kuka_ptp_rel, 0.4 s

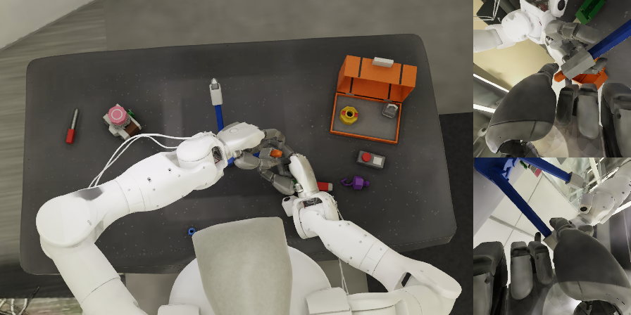R joints 12 -45 40 104 -76 -44 10, 423 -71 141, 47 88 -9, -88 47 -2, 34, tips -49 -76 196, -46 -116 195, -23 -77 97, -4 -81 91, 15 -88 82. L joints 90 -33 -16 97 -60 -5 -4, 408 -106 201, -27 -68 -68, 92 -38 1, 29, tips -45 78 197, -43 116 196, -21 75 100, -1 76 94, 18 83 84. Camera 75 26 1538, 24 -2 -97, -10 -100 0

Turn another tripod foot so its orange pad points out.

R: PTP_REL {A1 -2.32, A2 -3.05, A3 1.50, A4 1.74, A5 2.34, A6 0.18, A7 1.83}
R: GRIP(37.2)
L: PTP_REL {A1 1.08, A2 -1.96, A3 0.41, A4 0.60, A5 0.55, A6 1.61, A7 0.87}
L: GRIP(32.1)
